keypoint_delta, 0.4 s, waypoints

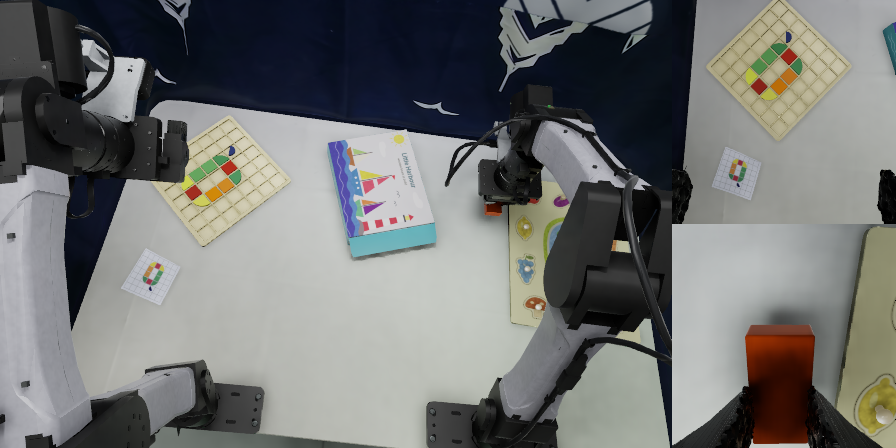R 308 744 387, 4 100 7, 99 -4 -10, 28. L -229 470 306, 3 88 48, 100 1 -7, 94. Camera 793, 1 91 41, 100 -1 0

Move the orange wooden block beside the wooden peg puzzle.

R501530503477500499506503499 L500500500
